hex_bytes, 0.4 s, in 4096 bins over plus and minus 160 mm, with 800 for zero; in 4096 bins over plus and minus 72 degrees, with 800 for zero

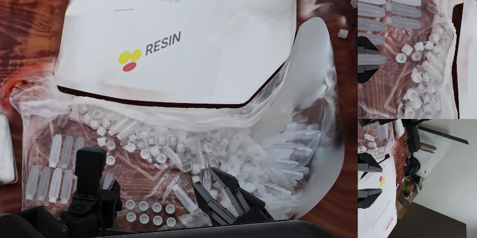R 50 720 82, -63 1 77, 73 -34 60, 29. L -148 894 92, 6 88 46, 99 0 -12, 18. Camera 915, 0 97 26, 100 0 0

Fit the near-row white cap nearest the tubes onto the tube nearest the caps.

800800800800800800B7F7F0808801800800800B08
